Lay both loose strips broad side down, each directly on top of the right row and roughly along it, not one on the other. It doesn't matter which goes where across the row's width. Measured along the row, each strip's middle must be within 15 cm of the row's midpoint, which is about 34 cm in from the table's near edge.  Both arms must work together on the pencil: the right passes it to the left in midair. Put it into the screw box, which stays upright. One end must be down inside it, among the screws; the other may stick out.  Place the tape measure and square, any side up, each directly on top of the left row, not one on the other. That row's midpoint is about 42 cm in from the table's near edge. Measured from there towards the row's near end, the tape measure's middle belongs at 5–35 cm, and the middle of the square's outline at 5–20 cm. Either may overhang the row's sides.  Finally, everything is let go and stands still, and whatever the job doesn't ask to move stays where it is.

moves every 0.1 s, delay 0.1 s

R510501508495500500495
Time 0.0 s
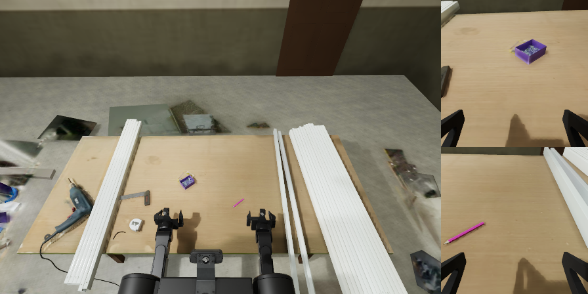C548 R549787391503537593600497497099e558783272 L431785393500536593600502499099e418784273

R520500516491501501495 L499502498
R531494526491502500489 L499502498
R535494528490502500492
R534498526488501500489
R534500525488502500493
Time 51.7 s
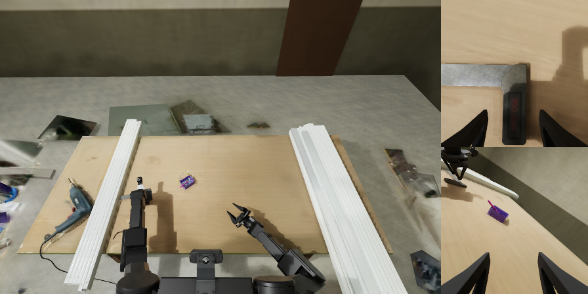C548 R510783396426495567558447561049e593760307 L384802423489588547597500523051e395762322

L502514495
L503512497
L503513497
L503514496
L503514497
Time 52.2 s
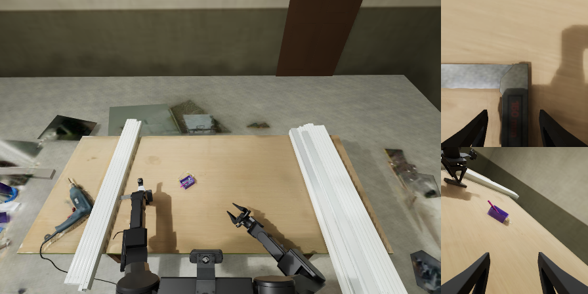C548 R510783396426495567558447561049e593760307 L384805423489588547597500523051e395762322

L503514497
L503513496
L502509496
L502506496
L502505497
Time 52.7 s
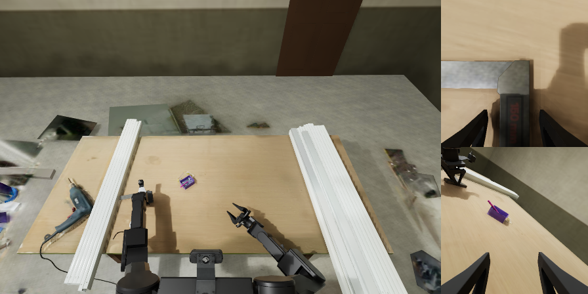C548 R510783396426495567558447561049e593760307 L384808423489588547597500522051e396762322

L502504498
L502503498500501499460
L501503498500501500460
L499502499500500500463
L500502499500500500472
L500502499499500500472
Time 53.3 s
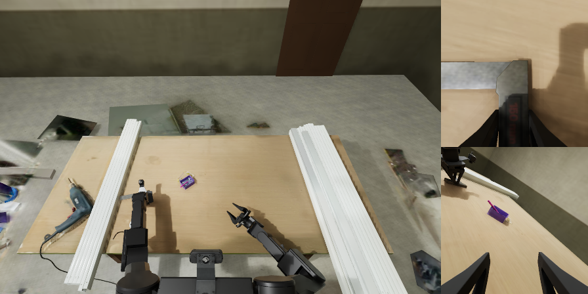C548 R510783396426495567558447561049e593760307 L385808423490588547598500522029e396763322

L501502499500500500472
hold
L500502499
L500502498
L500502498
L500501499
L500502498
L500502499
L500501499
L500491497499502500490
L501480496499505499490
L498481494501512500490
L492482495503516502490
L487483494503516503490
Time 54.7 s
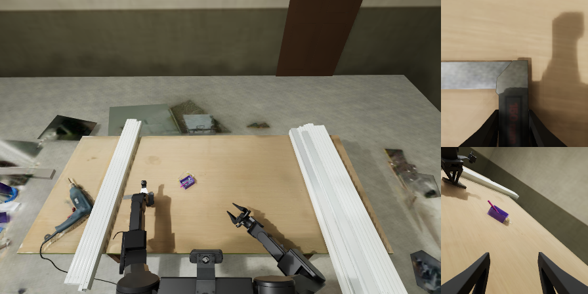C548 R510783396426495567558447561049e593760307 L389808420499589545600497508029e394763320

L490483496503517502490
L493484497503518501490
L491486496503517502490
L489489494502516502490
L490491492501517501490
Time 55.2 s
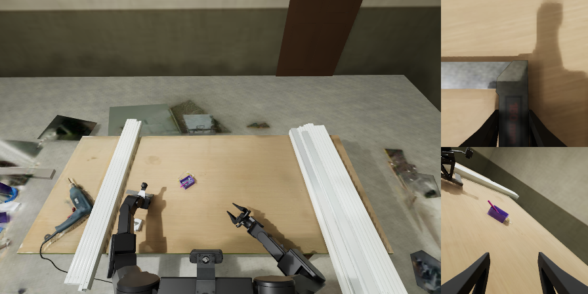C548 R510783396426495567558447561049e593760307 L389805414515588545596498470029e383758315

L490492493501517501490
L489490494501516502490
L489491498501510501490
L491488506503506501490
L493490509503503501490
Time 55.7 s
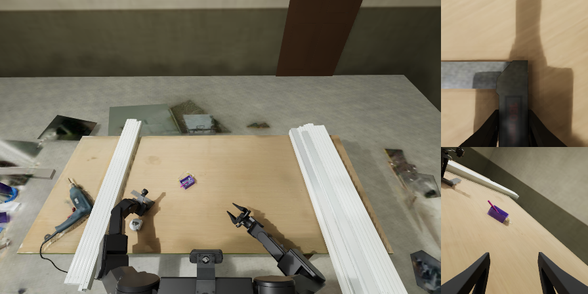C548 R510783396426495567558447561049e593760307 L388808407526589538585497448029e378753314

L492493509503501501490
L492496508
L492499506
L493498505500499502522
L494498503499499502522
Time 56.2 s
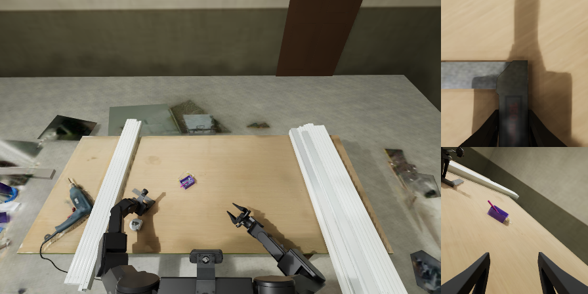C548 R510783396426495567558447561049e593760307 L388808409528587540584499445030e377752315

L494496503500499501520
L495493505
L496492506
L496492505
L497493505
L497481505
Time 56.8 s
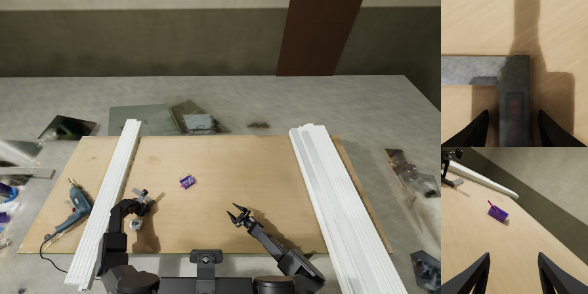C548 R510783396426495567558447561049e593760307 L387809408527588539584498446049e377752315

L497469504
L497461505503500501500
L498461504503500501500
L500475503503501500500
L500489503503501500500
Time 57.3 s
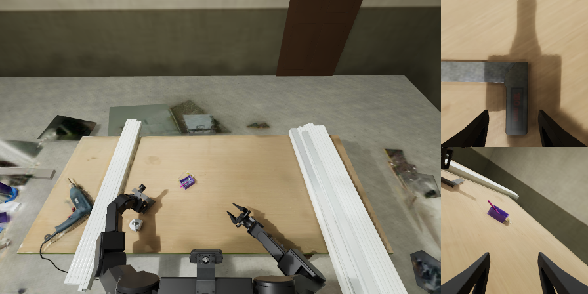C548 R510783396426495567558447561049e593760307 L387797409526589538584499446049e376751315

L499496501
L499496501
L499496501
L499497501
L499497501
L499497500
L499498500
hold
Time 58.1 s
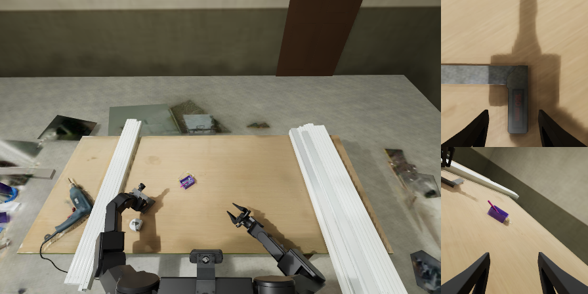C548 R510783396426495567558447561049e593760307 L386796409526588539584499446049e375751314

hold
hold
L500500502500493500500
L500500504499486500500
L505498506500484499500
L511506503499484499500
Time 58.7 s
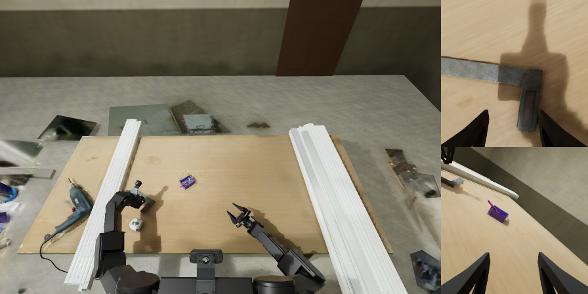C548 R510783396426495567558447561049e593760307 L383792413517588544593500463049e377753314

L511506503499483499500
L509502504500483499500
L509501505500483499500
L508503504499483499500
L509503504499483498500
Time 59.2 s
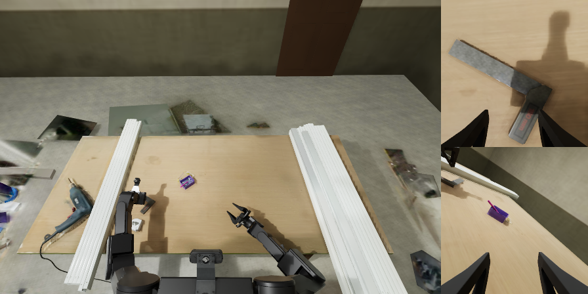C548 R510783396426495567558447561049e593760307 L383792415501589546600500498049e385760315

L508502505499483498500
L508500507500482498500
L508501508500482499500
L510497511501483499500e516501516
L509495512501483498500e515498518
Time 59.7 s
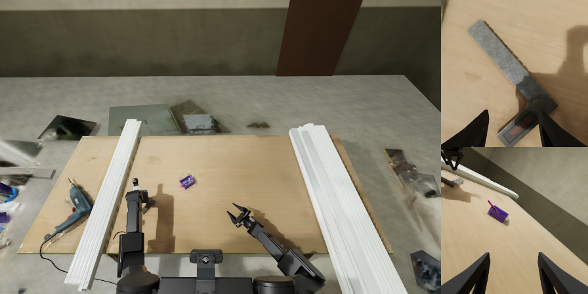C548 R510783396426495567559447561049e593760307 L383794416486589543594499535049e394764319

L507497510499484500500
L510502509498483498500
L511504509498483498500
L508503509498482498500
L508503509498482498500
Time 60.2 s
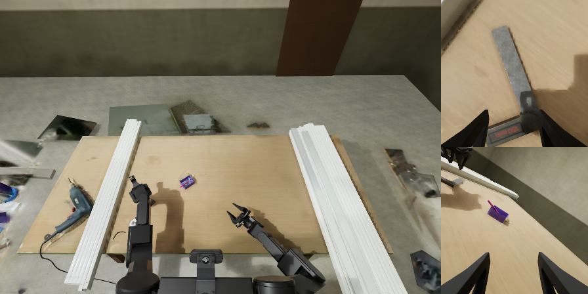C548 R510783396426495567559447561049e593760307 L382791419472589536578499562049e401762327

L508502509498483498500
L507510508498484498505
L506518507498485499505
L508518503497491498500
L509517501497498498500
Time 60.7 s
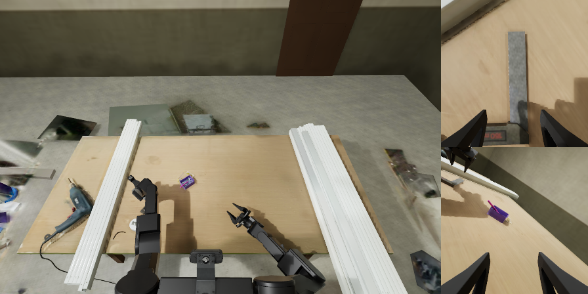C548 R510783396426495567559447561049e593760307 L383794423464590525555499583053e410758337

L504513500
L505512500
L507512501
L508513501
L508512501
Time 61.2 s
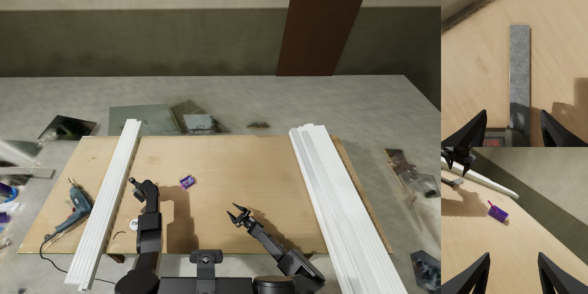C548 R510783396426495567558447561049e593760307 L382799422463590524554500584054e411758338

L507511501
L507509501
L508506501
L508503502
L507503502
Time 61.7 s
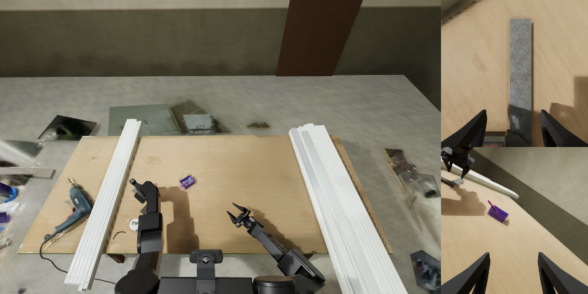C548 R510783396426495567558447561049e593760307 L382801422463590524554500584054e412758338

L507503502
L507502502
L506501502
L503500501
hold
hold
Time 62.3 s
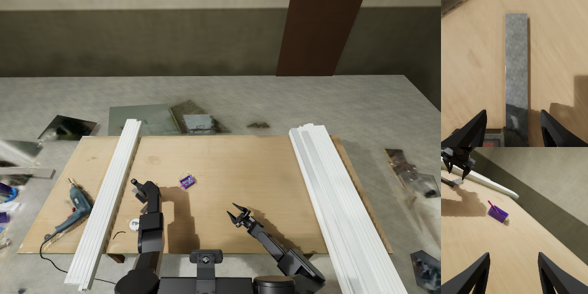C548 R510783396426495567558447561049e593760307 L383802423464590524555500584054e413758338

L502507500
L504512501
L506515499
L504509499
L500507499
L499507500
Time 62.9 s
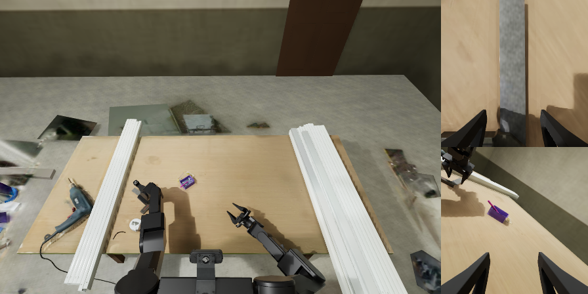C548 R510783396426495567559447561049e593760307 L385806423464590524555500583054e414758339

L499508499
L500508499
L500508500
L500507500
L501504499
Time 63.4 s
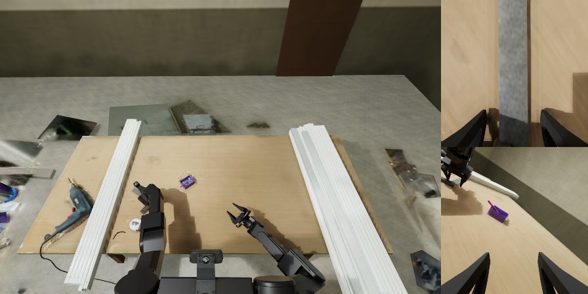C548 R510783396426495567558447561049e593760307 L384810423464590524555500584054e414758339

L501502499
L501502499
L501502499
L501502499499499499460
L501502499499499499460
L500502498500500500461
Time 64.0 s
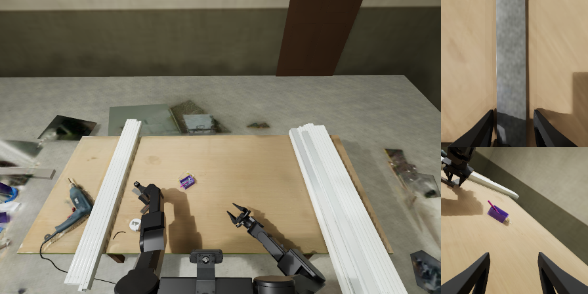C548 R510783396426495567558447561049e593760307 L385810424465591523555500584028e414758340

L499502498500500500473
L499501499500500500473
L499499500500500500473
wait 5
L499487500
L499475500
L497463504502501503490
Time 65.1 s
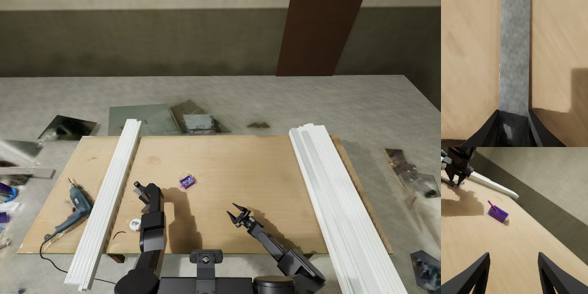C548 R510783396426495567559447561049e593760307 L386808423467592522555499584028e414758340

L494458504503500503490
L482463500503503503490
L473470497502507503490
L462484491501509504490
L460492490501511503490
